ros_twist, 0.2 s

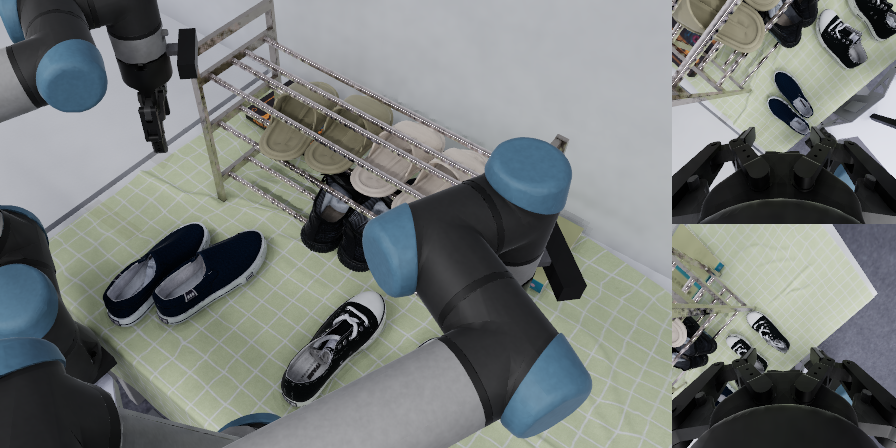R 325 -305 369, -1 -1 -100, -69 -73 1, 85. L 329 291 364, -2 0 -100, -69 -73 1, 85. Camera -90 -412 1065, 49 40 -78, 63 -78 0

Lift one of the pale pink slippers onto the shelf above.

right_twist: {linear: {x: 0.024, y: 0.005, z: -0.019}, angular: {x: -0.07, y: -0.05, z: 0.07}}
right_gripper: {position: 0.085}
left_twist: {linear: {x: 0.000, y: 0.000, z: 0.000}, angular: {x: 0.00, y: 0.00, z: 0.00}}
left_gripper: {position: 0.085}
